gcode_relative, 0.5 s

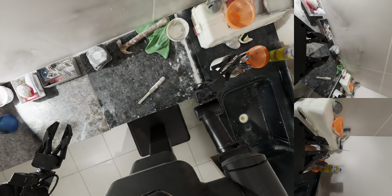R 260 -521 131, 46 -89 0, -89 -46 4, 16. L 244 297 290, 75 -48 -45, -53 -85 1, 43. Camera 286 -99 880, -9 6 -99, -34 -94 -3

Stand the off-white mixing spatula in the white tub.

T1 G91 G1 X-16.0 Y31.8 Z29.0 A0.0 B0.1 C0.0 S43.1
T2 G91 G1 X0.0 Y0.0 Z0.0 A0.0 B0.0 C0.0 S43.4
